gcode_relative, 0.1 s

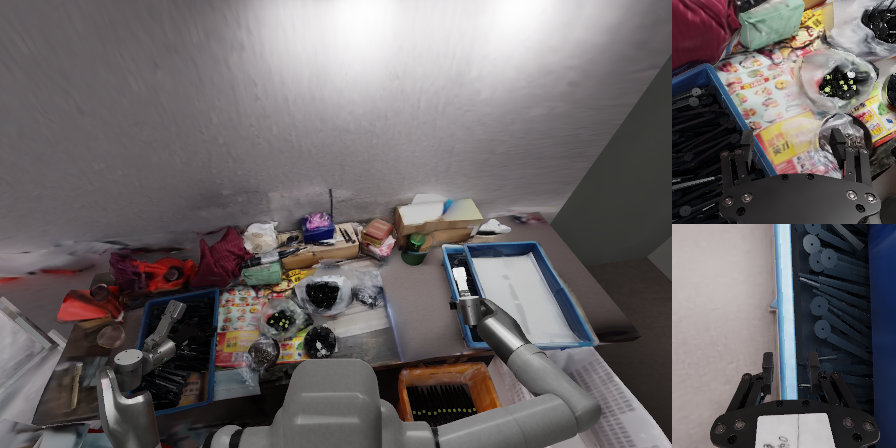R 500 -467 100, 55 -23 -80, -2 -96 26, 30. L 357 426 238, 73 -33 -59, -37 -93 6, 70. Camera -93 -8 1206, 67 1 -74, -1 -100 -1

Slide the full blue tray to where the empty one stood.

T1 G91 G1 X6.7 Y-0.2 Z-2.1 A0.8 B0.2 C0.0 S31.3
